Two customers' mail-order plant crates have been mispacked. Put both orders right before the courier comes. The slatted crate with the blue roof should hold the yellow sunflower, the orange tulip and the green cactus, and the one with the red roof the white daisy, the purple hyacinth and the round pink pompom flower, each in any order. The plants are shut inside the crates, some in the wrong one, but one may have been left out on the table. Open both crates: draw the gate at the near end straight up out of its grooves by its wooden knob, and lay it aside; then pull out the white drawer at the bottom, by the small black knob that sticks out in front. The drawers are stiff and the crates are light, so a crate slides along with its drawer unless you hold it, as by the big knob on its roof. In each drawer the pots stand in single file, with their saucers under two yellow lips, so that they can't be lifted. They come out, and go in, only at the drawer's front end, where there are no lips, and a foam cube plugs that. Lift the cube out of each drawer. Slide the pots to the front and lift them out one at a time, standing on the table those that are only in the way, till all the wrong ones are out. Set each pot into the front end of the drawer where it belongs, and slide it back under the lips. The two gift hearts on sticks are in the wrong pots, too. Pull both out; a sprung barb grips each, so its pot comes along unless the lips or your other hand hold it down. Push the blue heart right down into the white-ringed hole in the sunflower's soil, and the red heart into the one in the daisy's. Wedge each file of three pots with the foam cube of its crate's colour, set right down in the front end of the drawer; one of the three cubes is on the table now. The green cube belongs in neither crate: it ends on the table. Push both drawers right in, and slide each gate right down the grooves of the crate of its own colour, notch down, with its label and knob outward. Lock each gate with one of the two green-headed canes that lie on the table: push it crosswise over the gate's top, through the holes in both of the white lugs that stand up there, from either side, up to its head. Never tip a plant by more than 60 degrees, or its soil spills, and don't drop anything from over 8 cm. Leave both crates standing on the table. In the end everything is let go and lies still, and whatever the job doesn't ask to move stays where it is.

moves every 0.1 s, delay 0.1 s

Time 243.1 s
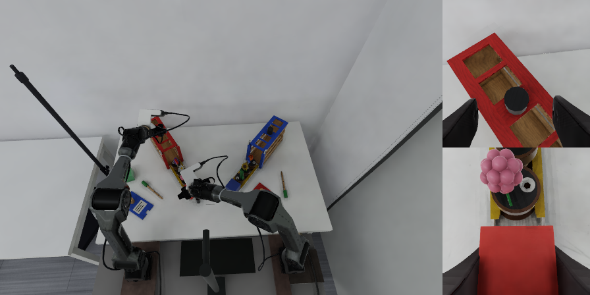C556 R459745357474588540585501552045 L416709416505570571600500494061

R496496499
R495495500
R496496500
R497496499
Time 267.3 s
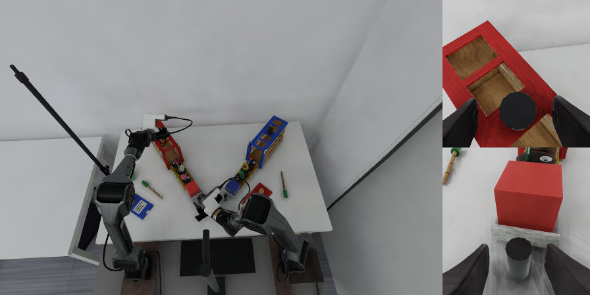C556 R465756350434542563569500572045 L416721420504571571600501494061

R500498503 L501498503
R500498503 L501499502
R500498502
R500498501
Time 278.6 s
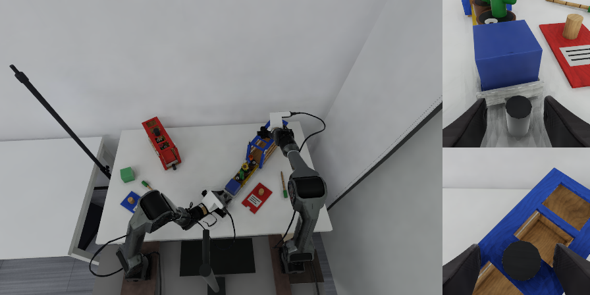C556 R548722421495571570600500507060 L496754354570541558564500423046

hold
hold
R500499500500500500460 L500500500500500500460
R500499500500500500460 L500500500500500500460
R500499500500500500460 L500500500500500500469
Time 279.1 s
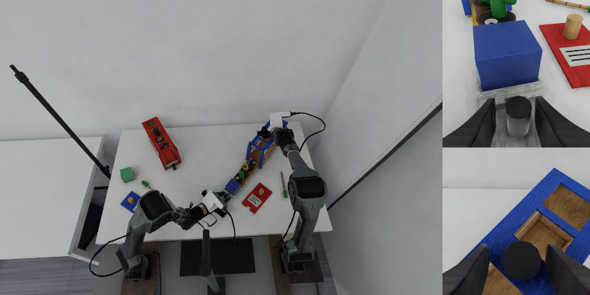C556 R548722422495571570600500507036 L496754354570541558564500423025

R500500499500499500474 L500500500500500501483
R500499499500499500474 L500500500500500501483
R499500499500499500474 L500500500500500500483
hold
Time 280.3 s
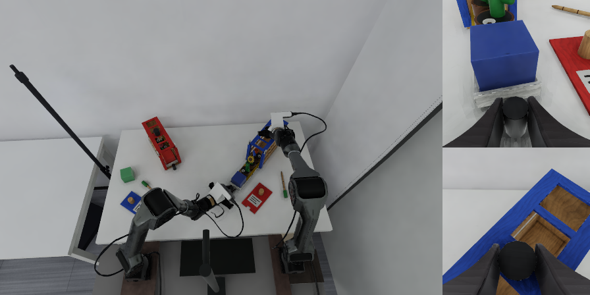C556 R549722421495570571600500507027 L505754364570542558564500423019

R495500496 L533496541
R494500496 L532496541
R494500496 L532496541
R493501495 L531495540
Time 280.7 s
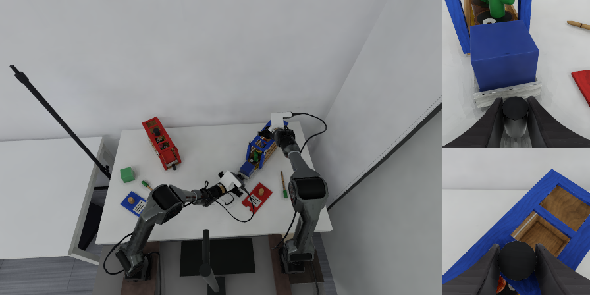C556 R549722421495570571600500507027 L516754378570542558563500423019

R493501495 L530495539
R493501495 L524495533500500499490
R493501496 L520495527
R493501496 L514495521
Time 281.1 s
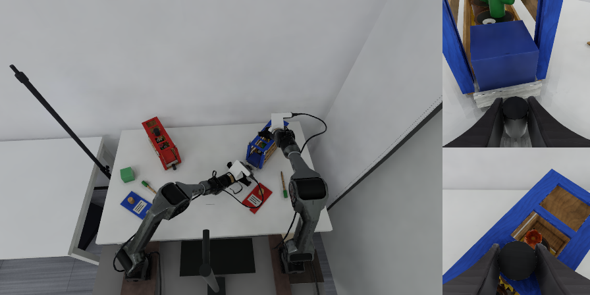C556 R549722421495570572600500506027 L525754390571541558563501422019

R493501496 L511495518
R493501497 L506496511
R493501497 L502496506
R494501497 L499496503
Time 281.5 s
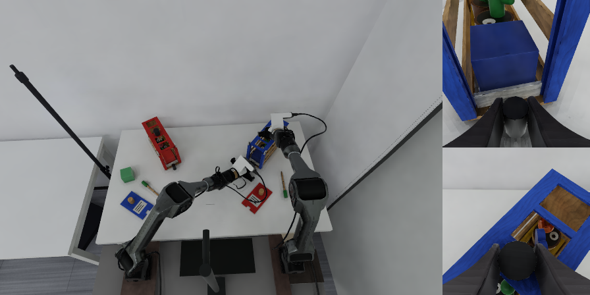C556 R549722420496570572600500506027 L529754395571541557563501422019

R494501497 L498496502
R494502497 L498496502
R494501497 L498496502
R494501497 L498496502
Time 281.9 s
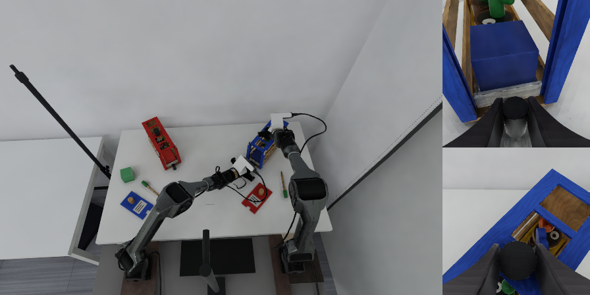C556 R549722420496570572600500506027 L529754395571541557563501422019

R494501497 L498496502
R494501497498499501534 L498496502499499500528
R494502497498499501534 L498496502499499500528
R495502498499500500528 L499496502500499500522
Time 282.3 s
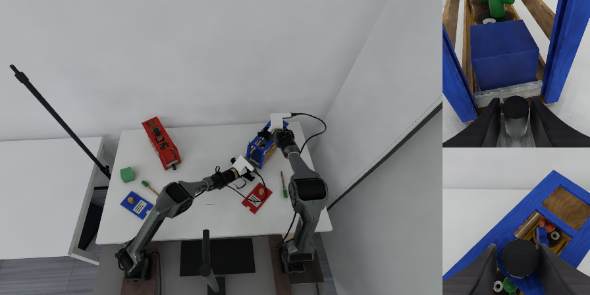C556 R547721420495570571600500508042 L529755395570542557563500422033

R504504501499501500508 L502492501
R507504502 L503491500
R507504502 L503492500
R507503502 L502492501
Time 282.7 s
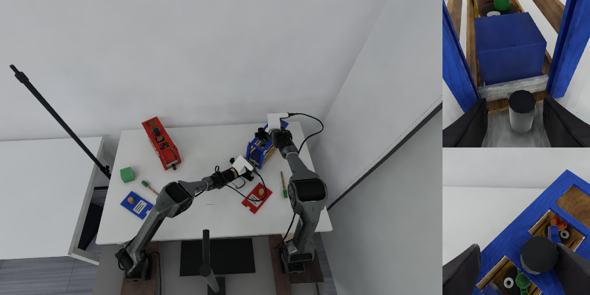C556 R545721419493570571600501509060 L528756396569543557563501423045

R506503502 L502492501
R504503501 L502493501
R502495497 L495488496
R501487492 L489485491
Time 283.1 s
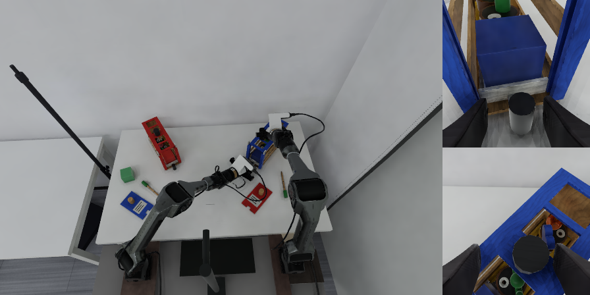C556 R547722419494571570600500508060 L528754396570542558564501423045

R500476480 L474482487497498501500
R500465470503500500500 L462484484494496504500
R500468452504499500500 L444486484488491507500
R499477439505499500500 L431490485483486509500
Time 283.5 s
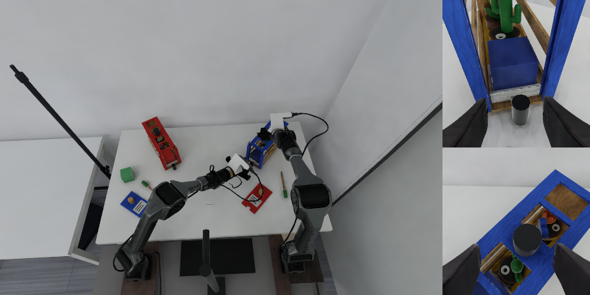C556 R547714413494570571600500508060 L521744392569542559565500424045

R499487431505498500500 L422498484480483511500
R498490430506498500500 L419505482478482511500
R496492431507498500500 L417513483478481511500
R495493432507498501500 L416520485477480511500
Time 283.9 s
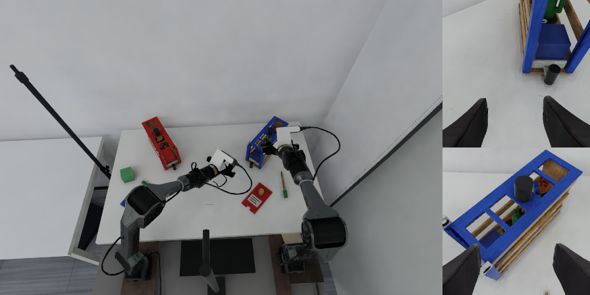C556 R549708389493566575600500509060 L498735387555556562578492438045

R496496434506498500500 L414525488477478511500
R498498437505498500500 L413529489476477511500
R499504445503498499500 L413532487475476510500
R500511453 L413533483474475509500
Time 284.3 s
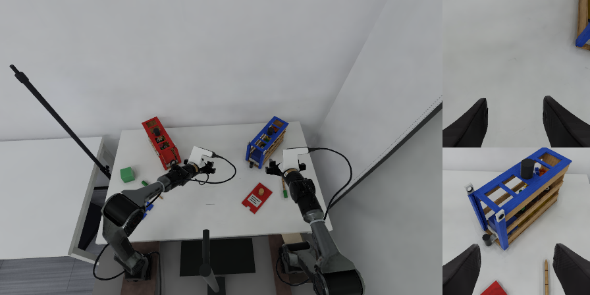C556 R549702366491558581599501511060 L471733385536569562591487461045

R500514468499499499500 L414534475472474508500
R500515479 L415534468471473507500
R500514491497499499500 L416534462470472505500
R499514498496499499500 L417534457469471504500
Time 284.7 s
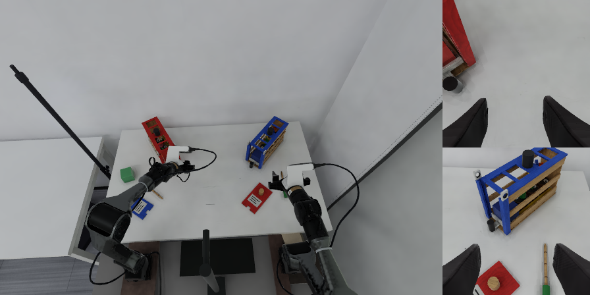C556 R550703354490554583599501512060 L445733380518581555598484492045

R499513503496499498500 L418534453467469502500
R499513504496500499500 L420534450465467501500
R499513505495500499500 L423533448465466499500
R499512505496500499500 L426532446464465496500
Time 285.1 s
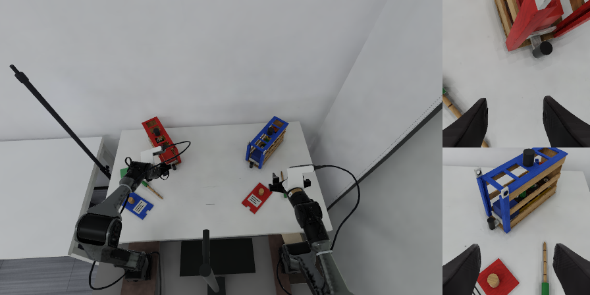C556 R550703353490554583599500512060 L420734370504592540594483530045

R500510504497500499500 L432528447465464494500
R500507504 L438524449466464492500
R499504503 L450523452469469491500
R499501502 L459525454470473489500
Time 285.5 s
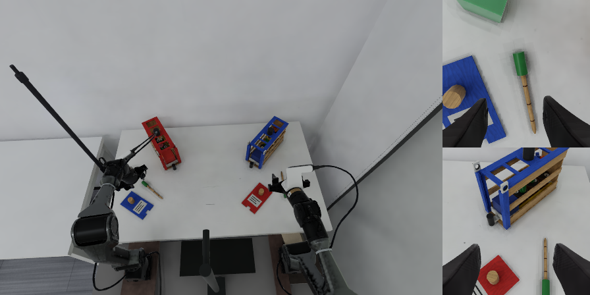C556 R550705354490557582599500512060 L397734359499598522573486567045

L474525458473480490500
L485525462476486490500
L497524468479492492500
L504524471480496492500
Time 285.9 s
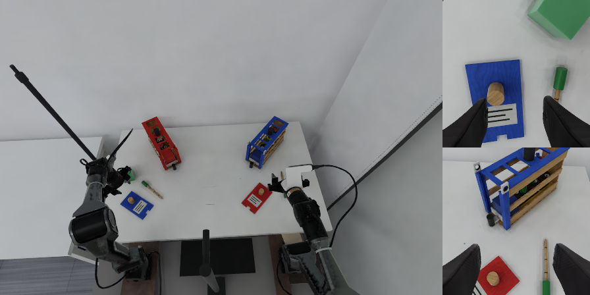C556 R550705354490556582599500512060 L386734353501599513556488582045

L508524473481498493500
L509524474481499493500
L509524474482499493500
L508525474482499493500
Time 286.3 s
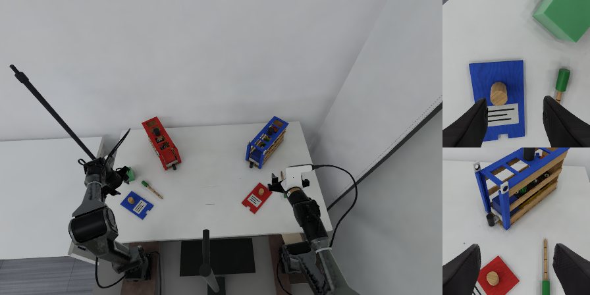C556 R550705354490556582599500512060 L386735353502599512554489584045

L508521476484499494500
L507515480487500496500
L505509484491500497500
L503505489495500498500
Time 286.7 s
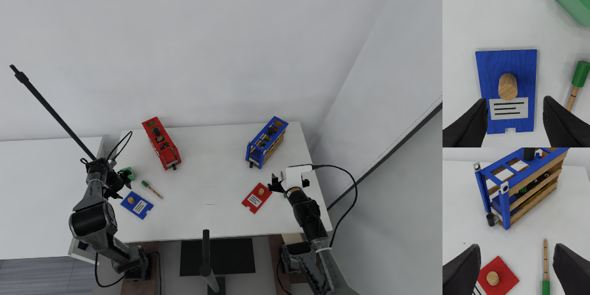C556 R550705354490556582599500512060 L387739349506600501553496585045

L501503494
L501501497
hold
hold
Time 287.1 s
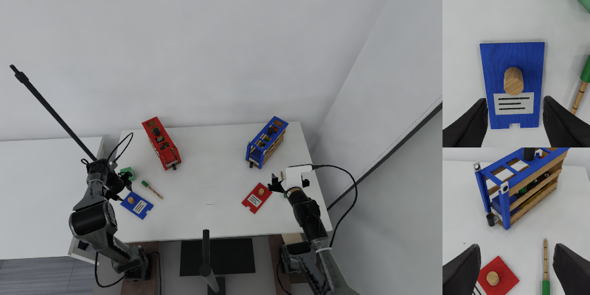C556 R550705354490556582599500512060 L388740347508600498553497585045

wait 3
L501508499500501500505
L502515499500501500505
L503525500
L502532501
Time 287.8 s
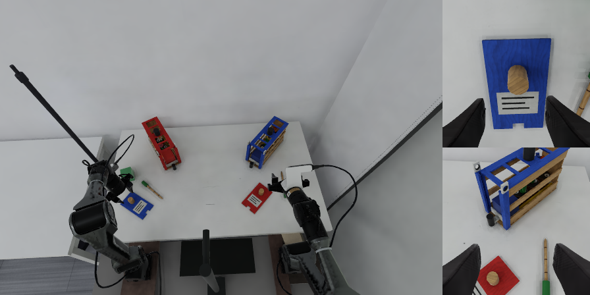C556 R550705354490556582599500512060 L388743346508600496553499585049

L502530503
L503526504
L503521504
L503518504
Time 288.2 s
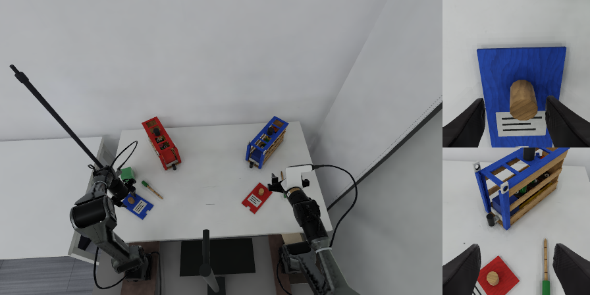C556 R550705354490556582599500512060 L389752345508600496553499585049

L503511504
L502505505
L502501505
L502501504
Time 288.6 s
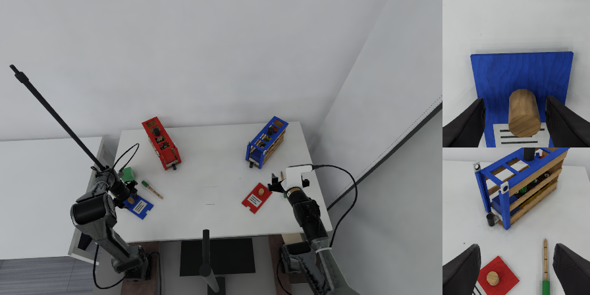C556 R550705354490556582599500512060 L389756345508600496553499585049

L502500504
L502500505
L502500503
L501500502
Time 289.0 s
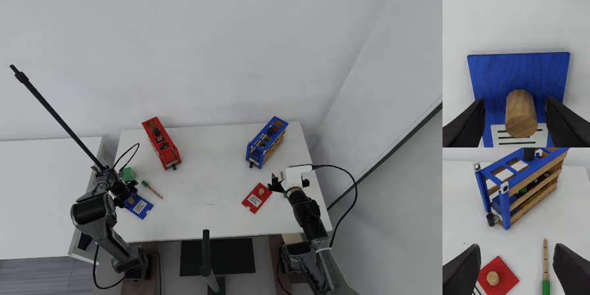C556 R550705354490556582599500512060 L389756346508600497553498585049

hold
hold
hold
hold
L500500500500500500460
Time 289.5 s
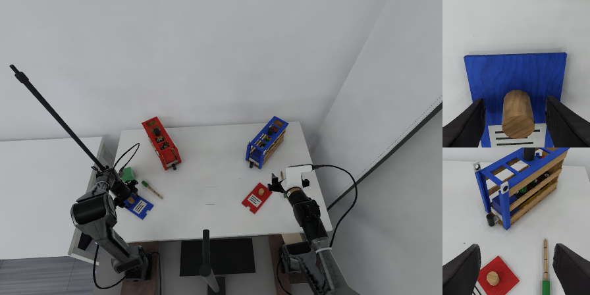C556 R550705354490556582599500512060 L389756346508600498553498585049

L500500500500500500460
L500500500500500500465
L500500500500500500480
L500500500500500500480
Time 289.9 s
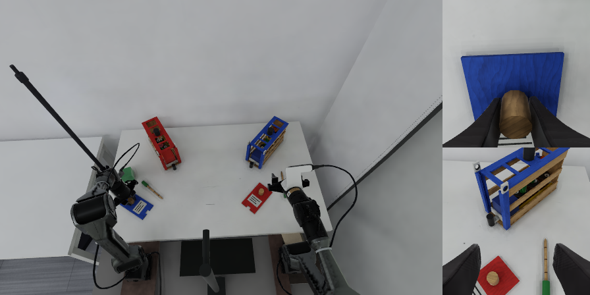C556 R550705354490556582599500512060 L389756346508600498553498585022

L500500500500500500480
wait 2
R493498503503496501500 L499491500
R485497506506493501500 L499481500
R474494508510489502500 L503468504502502501490
R467491509512488503500 L506457510505505501490
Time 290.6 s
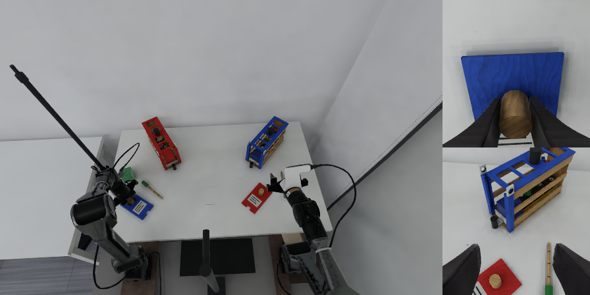C556 R547705355486553583599500516060 L390754346508600497553498585022

R469491507511489503500 L519462523512513503490
R476492506510491503500 L530470534518521504490
R487494504506495502500 L543476543524527504490
R494496503504498501500 L551476550529530504490
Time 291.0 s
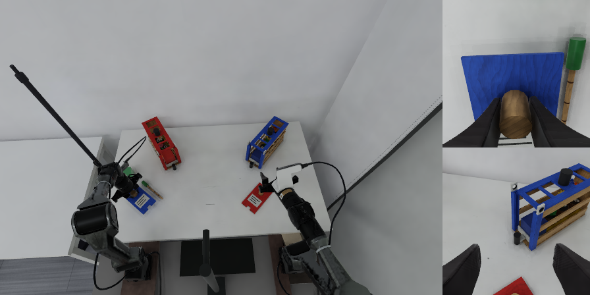C556 R538703356475544586596500528060 L397744352506600507566491574022

R497497501 L559473548532531503490
R498497501 L564470544533531503490
R499497501 L567465538534530502490
R499497501 L569460535535529502490
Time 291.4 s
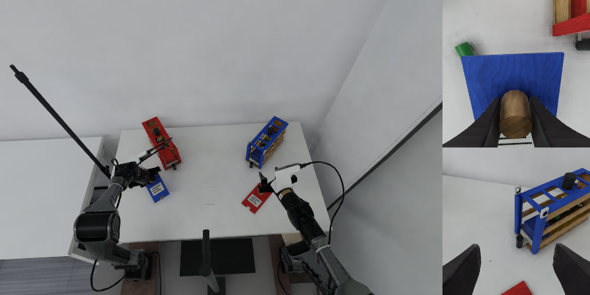C556 R537703356473543586596500529060 L416739366510594533588476540022

R499497501 L569454528536528501490
R500498501 L570449524537526500490
L569443517538524499490
L569439512538523497490
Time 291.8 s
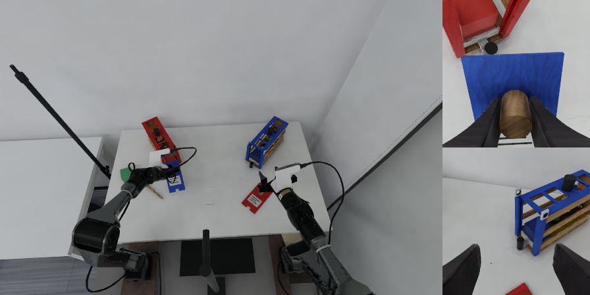C556 R537703357473542587596501529060 L438730372524580554596472500022

L566434504539521496490
L564430500540520495490
L562426499539517493490
L561421500539515491490
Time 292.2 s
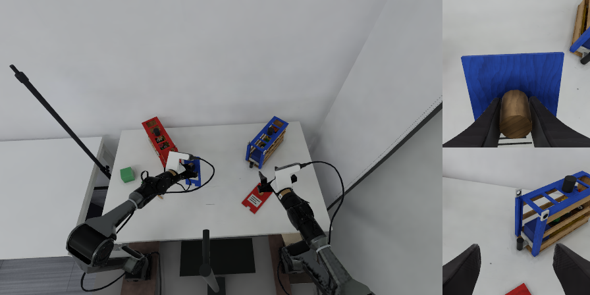C556 R537702357473542587595500530060 L461717371542561567591476465022

L561419506538512491490
L562414513538509489490
L562416527535504488490
L562421536531501486490
